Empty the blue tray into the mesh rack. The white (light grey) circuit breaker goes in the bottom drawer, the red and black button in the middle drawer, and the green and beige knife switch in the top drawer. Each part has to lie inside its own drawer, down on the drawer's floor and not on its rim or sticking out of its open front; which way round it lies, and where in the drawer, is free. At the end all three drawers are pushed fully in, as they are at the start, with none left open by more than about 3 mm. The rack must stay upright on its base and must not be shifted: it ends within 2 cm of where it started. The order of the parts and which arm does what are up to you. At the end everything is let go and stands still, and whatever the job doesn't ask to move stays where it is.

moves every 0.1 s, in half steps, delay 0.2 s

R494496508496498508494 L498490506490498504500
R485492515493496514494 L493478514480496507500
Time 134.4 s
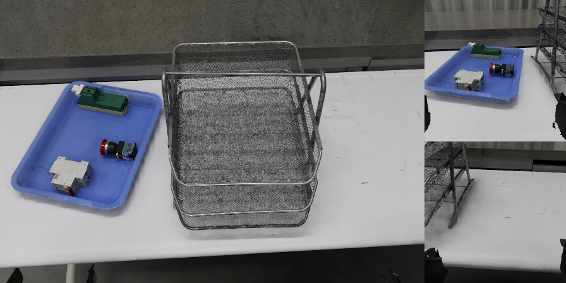C555 R580653296490527596599496512100 L440646291500516599600502500100

R479488525491496520490 L489462528470496511500
R475478531491496524493 L488444542466496511500
R468474539491496528488 L485446559462498510500
R462472544491496530491 L483452571460500510500
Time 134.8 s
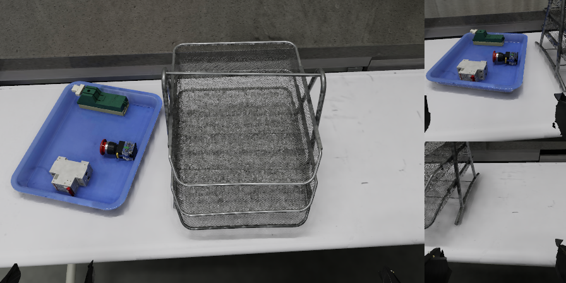C555 R577655298485533593599506514088 L439644294497532595600506501100

R458476548491496528487 L480466581460502508500
R458478548491496526491 L480476585462504504500
R466480539495498520495 L487482567474504501500
R466484537495500518491 L487490567476504499500
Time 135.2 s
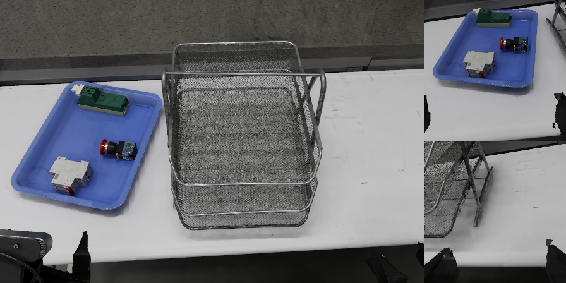C555 R570655303476539589596522517072 L436640305494554584599513499100

R464490536493498518491 L485498571476506497500
R462492538493498518495 L485502575474506497500
R460496538493498518491 L483508575476506495500
R456500538495496516491 L483514575478506493500
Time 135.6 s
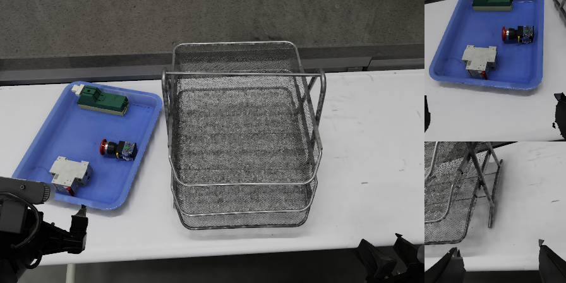C555 R566656307472542586594531516063 L433641315495566575599513495100

R452500536495494516495 L483514571480508493500
R448502536495492516491 L483520567480508491500
R446506534495492516492 L483524565482508491500
R447508532495492516500 L483524561482508489500
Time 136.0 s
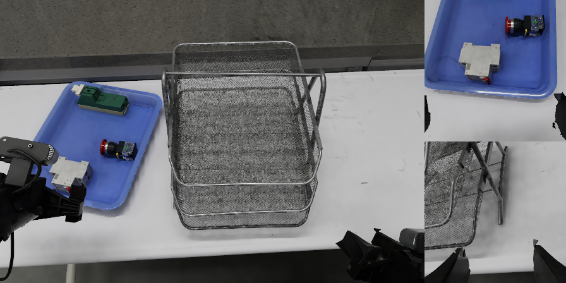C555 R559661312467548581590541512051 L428649329499578562599510489100

R451506528497494516493 L488522554486508489500
R457502524499494514493 L492516544488508489500
R463498520502494510500 L496508536492506490500
R467494519502494508500 L499500528494506490500
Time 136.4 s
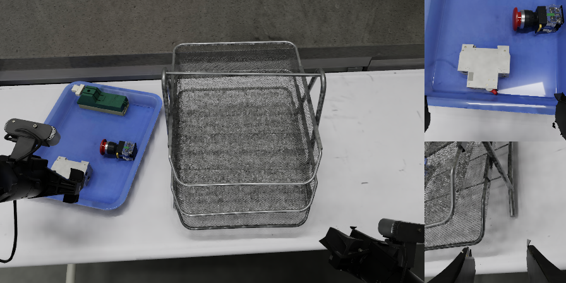C555 R553666314462551577587549510041 L424659339503585552599506484100

R473490517504496506500 L503490522498504490500
R479486515506496506500 L507478512500504492500
R481486513506496504500 L510474508502504492500
R479486513506498506500 L512472507502504492500
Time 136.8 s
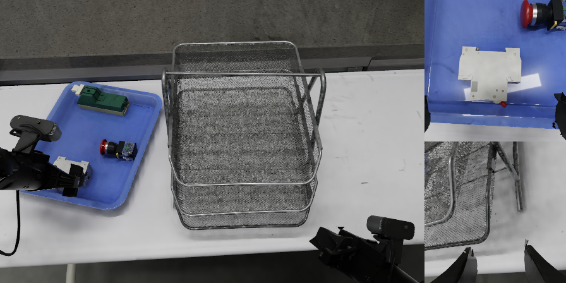C555 R550668315460552575585551510040 L421665343506588548598503483100

R479488513506496504500 L512472507502504490500
R479488515506498506500 L512472509502502490500
R481486515504498506500 L512470509502502490500
R481486515504498506500 L512470509502504490500
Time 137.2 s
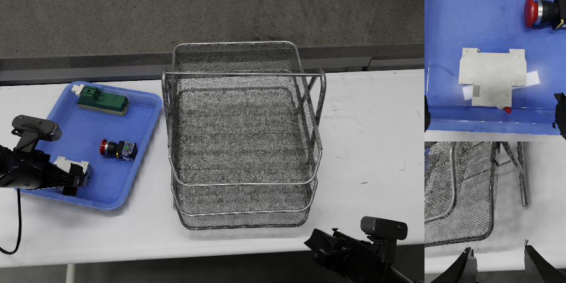C555 R548670315459553574585552510040 L420667344507588546598502482100

R483484515506498506500 L514466505502504492500
R487482511508498504500 L516462501502502492500
R487478511508496502500 L516456499504502492500
R489478512508496502500 L516456499504502492500
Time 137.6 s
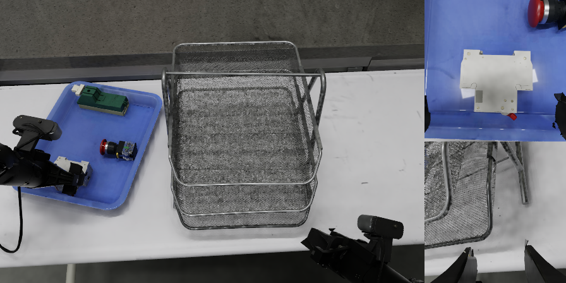C555 R547671316458554573584554508040 L420669346508589545598501481100

R489480512508498502500 L518456497504502494500
R490480510508498502500 L518454497504502492500
R492480510508498502500 L518454497504502492500
R493478512508498502500 L516454497504502494500
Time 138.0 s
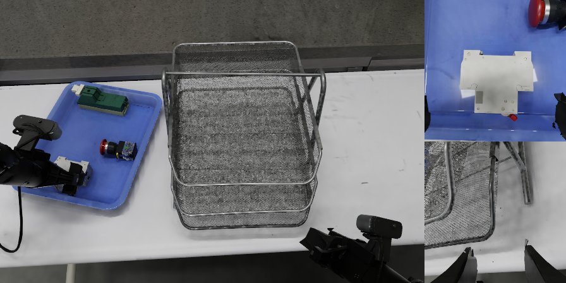C555 R546671316458554573583555508040 L420669346508589545598500481100

R493478512508498502500 L516454497506502494500
R493478512508498502500 L516456499506502494500
R493478512508498500500 L516456497504502494500
R493478512508498500500 L518456497504502494500
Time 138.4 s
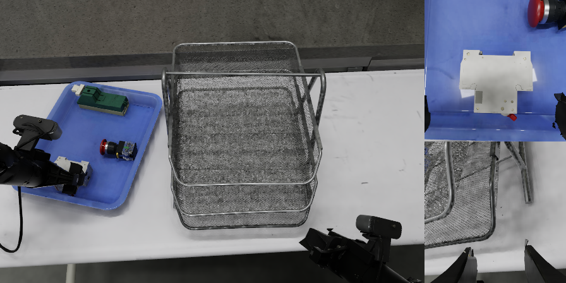C555 R546671316458553573583555508040 L420669346508589545598500481100

R493478512510498500500 L516454499506502494500
R494480510508498500500 L516454497506502494500
R494478510508498500500 L516456497506502494500
R493478512508498502500 L516454497504502494500
R493480512508498500500 L516454497504502494500
R493480512508498502500 L516456499506502494500
R494478510508498502500 L516456497506502494500
R494478510508498502500 L516456497504502494500
R493478512508498500500 L516454497504502494500
R493478512508498500500 L516456497506502494500
R493478512508498500500 L516456497506502494500
R494480510508498500500 L516456497504502494500
R494480510508498500500 L516456497504502494500
R494480510508498500500 L516454497506502494500
R487478527512498501500 L523474521508500490500
R482478545514498501500 L528492543511500488500
R484480539512498501500 L526486541511500488500
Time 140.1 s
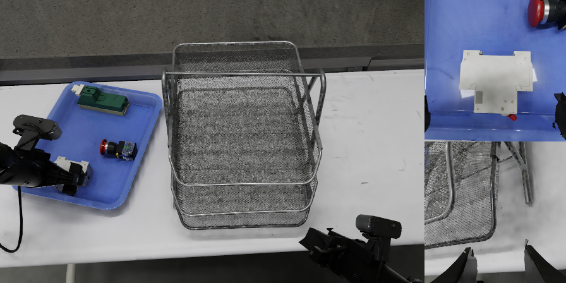C555 R546670316458553573583555509040 L420670346509589545598500481100

R486480543514498501500 L526482537512502491500
R486482547514498501500 L527480533512502493500
R488482550514498499500 L525486529512502493500
R490480546512500499500 L525490527510502492500
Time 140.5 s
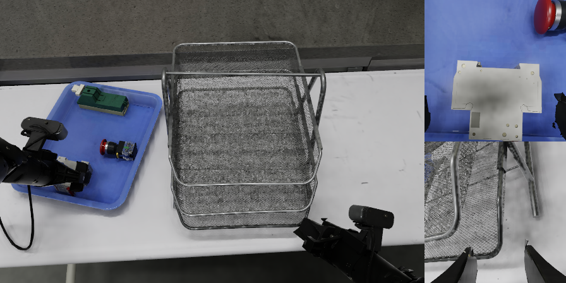C555 R544670321458551575583554510040 L420677350510589545598497483100

R492482540510500498500 L525486523510504494500
R494482538510502500500 L525484521510504494500
R497480530510502500500 L523468517510504494500
R499478522510500500500 L524460511508502492500
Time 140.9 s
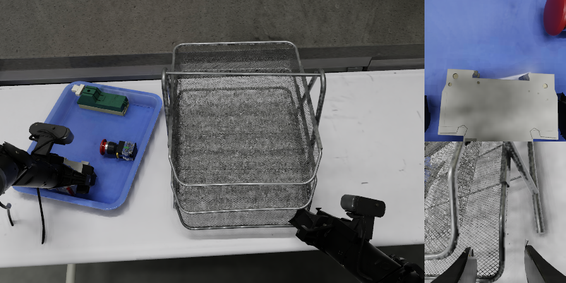C555 R543672327459551576584553511040 L421684354510588546598498483100

R499474518510500502495 L526460507506502492495
R499472516510500502495 L526460505506504492495
R499472516510500502492 L526460503504504490492
R497474516510500502492 L528458503504504490492
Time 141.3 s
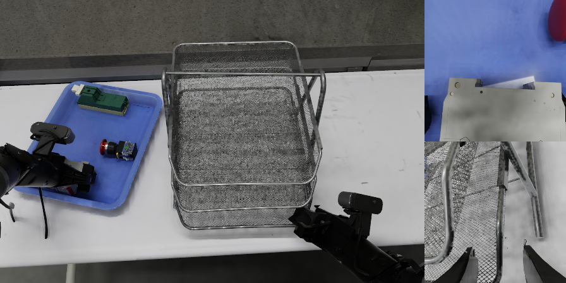C555 R543672328459551576585552511036 L420684355509587548599499483096

R497474514510500502492 L528458501504504490492
R497474514510500502492 L528460501504504490492
R497474514510500502492 L528458501504504490492
R497474514510500502492 L528460501504504490492
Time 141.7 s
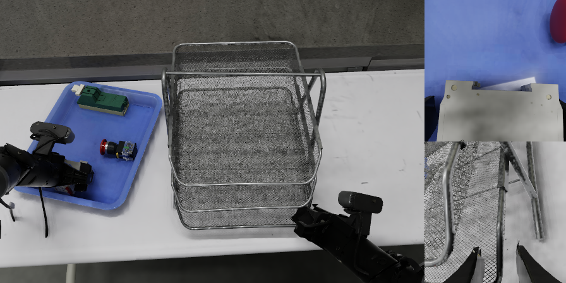C555 R543672328459551576585552511024 L420684355509587549599499483085

R497474512510500502492 L528460499502504490492
R495474512510500502492 L528458499502504490492
R495472512510498502494 L528458499502504490492
R495472512510498502495 L528458499502504490492
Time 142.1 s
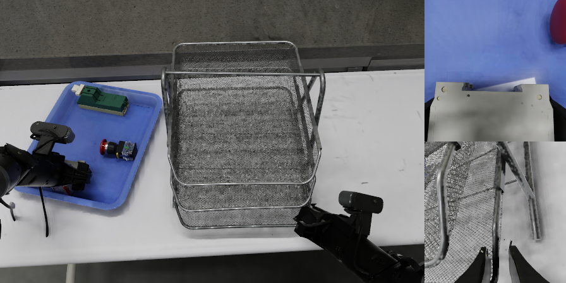C555 R543672329460551576585552510014 L420684355509587549599499483075

R495472512510498504495 L528458499502504490495
R493472512510498504495 L528460499502504490495
R495472512510500504506 L528460499502504490506
R495472512510500504500 L528458499502504490500
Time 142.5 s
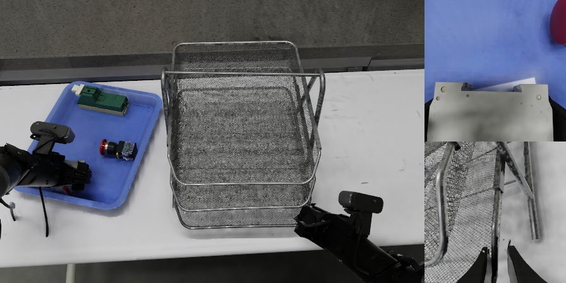C555 R543672329460551576585552510013 L420684355509587549599499483075

R493472512510500504500 L528458499502504490500
R493472512510500504500 L528460499502504490500
R495472512510500504500 L528460499502504490500
R495472512510500504500 L528458499502504490500
R494472498508498504500 L528428497502504490500
R495472486508496506500 L526400493502504492500
R497474486508496506500 L526400493502504492500
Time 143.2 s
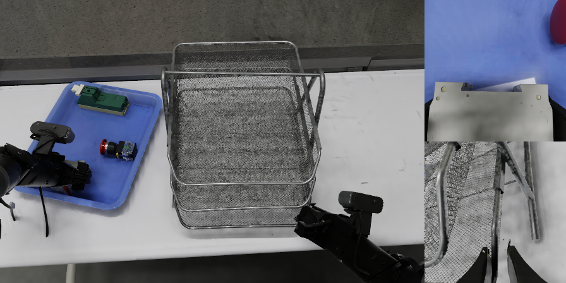C555 R543672329460551576585551511013 L420684355509587548599499484075

R497474480506496506500 L537382484504504494500
R495474478506496506500 L545370476508504496500
R497474474504496506500 L551362470508502496500
R497474476504498508500 L566382455508502496500
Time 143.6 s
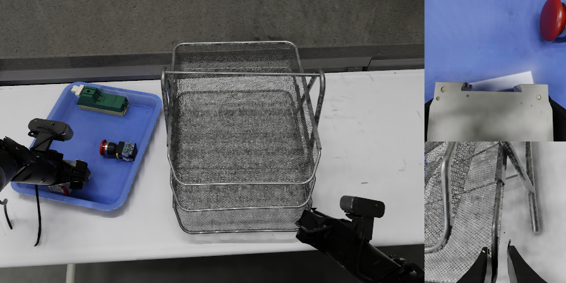C555 R543672325458551575585551512013 L422677352510589545599498483075

R497476476504498508500 L575406441506500496500
R497476476504498508500 L581422433506500496500
R497476486504498508500 L560434455506500494500
R497476486502498508500 L558434456508500496500
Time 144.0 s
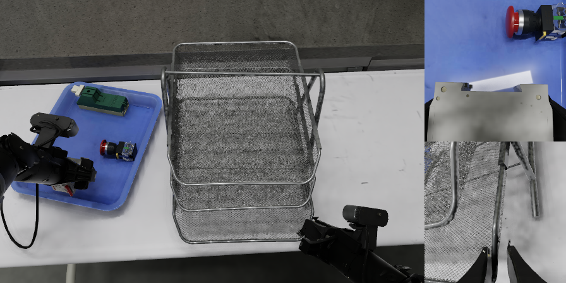C555 R543672320456552573585551514013 L431669344509589544599498483075

R497476484502500508500 L560434453510498496500
R497476478502498508500 L573436441510498496500
R499476486504500508500 L554440460510498496500
R497478486502500508500 L552442460510498496500
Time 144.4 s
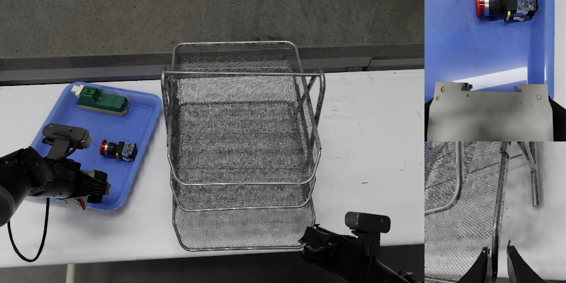C555 R544672316455554571585551515013 L439666336509590544599498484075

R497478484502500508500 L556444452510498498500
R497478478500498508500 L567444441508498498500
R497478476500498508500 L571446437508498498500
R497480474500498508500 L569448437508496498500
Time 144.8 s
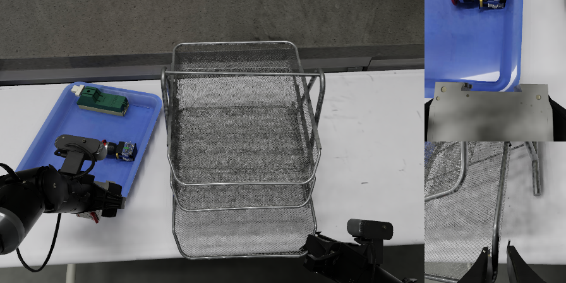C555 R544672313454555569585551515012 L447663328508589544599499484075

R497480478500498508500 L559454441506496496500
R499480476498498508500 L559458441504496498500
R497482474498498508500 L563460439
R497482480498498508500 L552462450
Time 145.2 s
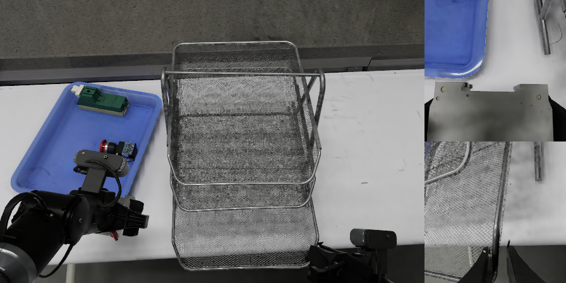C555 R544672307452558566584552516012 L457659319507589546599499485075

R497482484498500508500 L556464460504494498500
R499484484498500506500 L565466469504494498500
R497484488500500506500 L557468476504494500500
R498484496502502506500 L561468489506494500500
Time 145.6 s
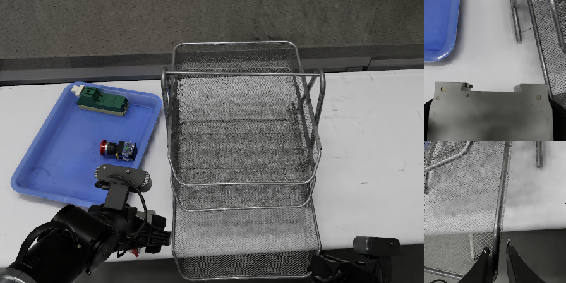C555 R544672303451560563584552516011 L468658312507589545599500486075

R498484502504502506500 L568470497504494500500
R498484506504502506500 L578472501504494500500
R496484506504502506500 L576472503504496502500
R496484506504502506500 L566470503506496502500
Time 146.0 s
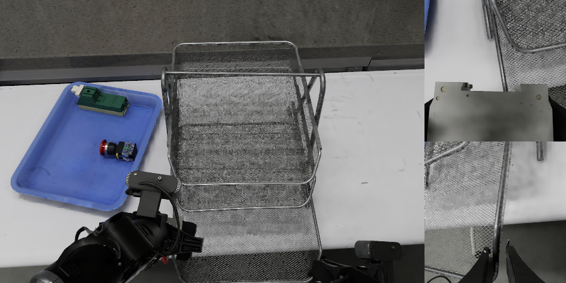C555 R544672302451560563584552516011 L481657311507589546599499487075

R496484506504502506500 L554470502506496502500
R496484506504502506500 L540468502506494502500
R496484506504502506500 L528466501506494504500
R498484506504502506500 L518464503506496504500
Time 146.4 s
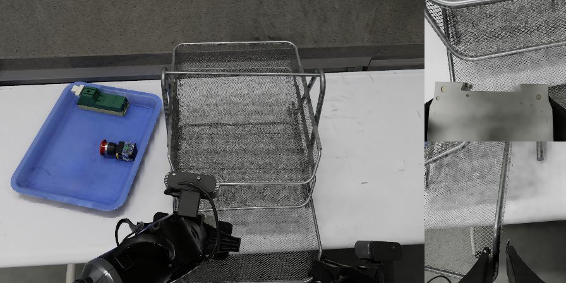C555 R544672302451560563584553516011 L493659311507589545599499487075

R498484508504502506500 L512462503508496504500
R496484506504502506500 L506460502508496504500
R496484506504502506500 L504460502508496504500
R496484506504502506500 L502460502508496502500
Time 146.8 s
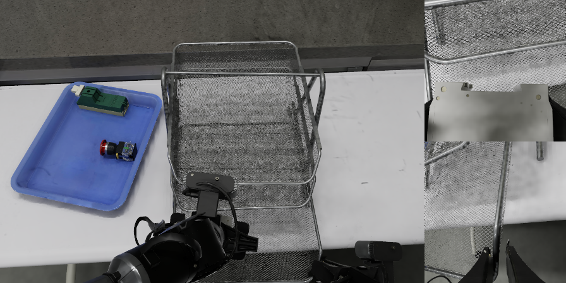C555 R544672302450560563584553516011 L498659312506589545599499488075

R496484508504502506500 L502460502508496502500
R496484508504502506500 L502458502508496502500
R496484506504502506500 L496458502508496504500
R496484506504502506500 L490456502508496504500
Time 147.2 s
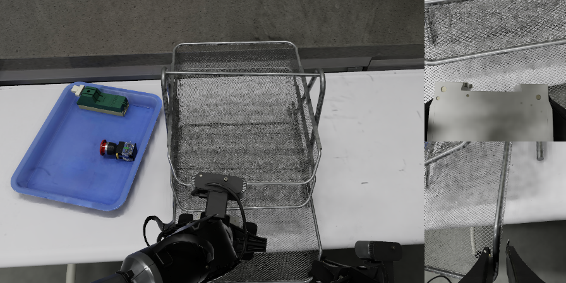C555 R544672302450560563584553516011 L501659312506589545599499488075

R496484506504502506500 L484458501508496504500
R496484506504502506500 L482456503508498502500
R496484508504502506500 L484456503508498502500
R498484508504502506500 L484458503508498502500
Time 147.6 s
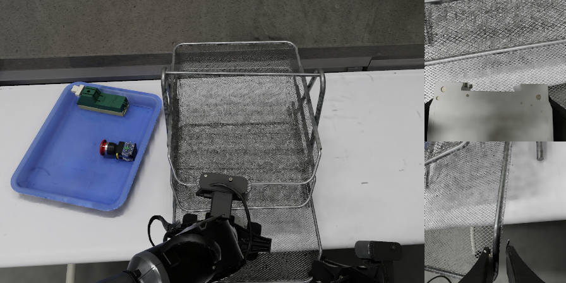C555 R544672302450560563584553516011 L502660312506589545599500488075

R496484506504502506500 L484458503508496502500
R496484506504502506500 L484458503508496502500
R496484506504502506500 L484456503508498502500
R496484508504502506500 L484456503508498502500
R496484508504502506500 L484458503508498502500
R496484506504502506500 L484456503508496502500
R496484506504502506500 L484456503508496502500
R496484506504502506500 L484456503508498502500
R496484508504502506500 L484456503508498502500
R498484508504502506506 L484458503508498502500
R496484506504502506500 L484456503508496502500
R496484506504502506500 L484456503508496502500
R496484506504502506500 L484458503508498502500
R496484508504502506500 L482458503508498502500
R496484508504502506500 L484456503508498502500
R496484506504502506500 L484456503508498502500
R496484506504502506500 L484456503508496502500
R496484506504502506500 L484458503508496502500
R496484508504502506500 L484456503508496502500
R498484508504502506500 L478480509512496505500
R496484506504502506500 L473504517514496505500
R496484506504502506500 L473516519516496505500
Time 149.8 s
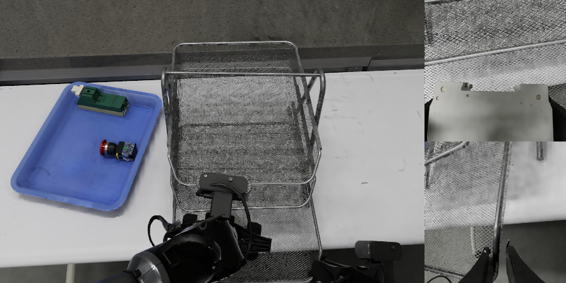C555 R544672302450560563584553516011 L501660312505589545599500489075

R496484506504502506500 L477516517514496505500
R496484506504502506500 L481504515514496503500
R496484508504502506500 L483494515512496503500
R498484508504502506500 L485490513512496503500
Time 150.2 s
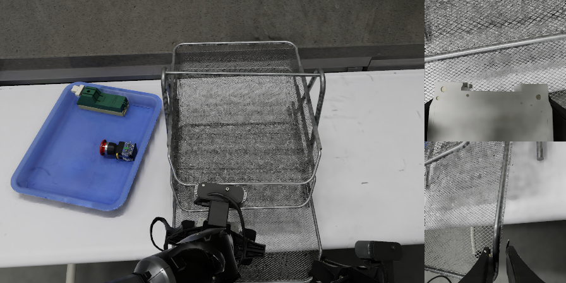C555 R544672302450560563584553516011 L500669313504588548599502489075

R496484506504502506500 L485488513510496502500
R496484506504502506500 L483478511510496502500
R496484506504502506500 L481470511510496502500
R496484508504502506500 L481462511510494502519
